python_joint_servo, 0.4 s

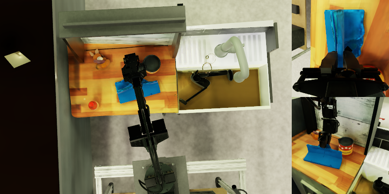R joints 7 31 -2 1 82 88, 328 44 60, -37 -6 -93, 92 13 -37, 9. Camera 205 30 1412, 5 -1 -100, -11 -99 0
arm.servo_j([0.130, 0.549, -0.039, 0.010, 1.425, 1.535])
arm.gripper.move(0.009)

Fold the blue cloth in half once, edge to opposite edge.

arm.servo_j([0.135, 0.641, -0.143, 0.018, 1.526, 1.551])
arm.gripper.move(0.000)
